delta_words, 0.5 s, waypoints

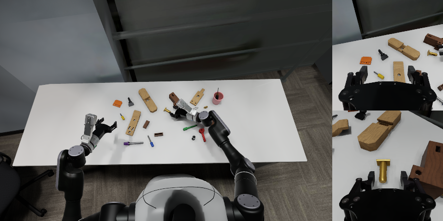R 21 1119 532, -73 49 47, 54 1 84, 43. L -323 905 367, 25 50 83, 96 0 -29, 66. Camera 1159, -2 90 43, 100 2 0

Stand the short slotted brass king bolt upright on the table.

R left 4 down 3 tipaway 0 close 1 L right 0
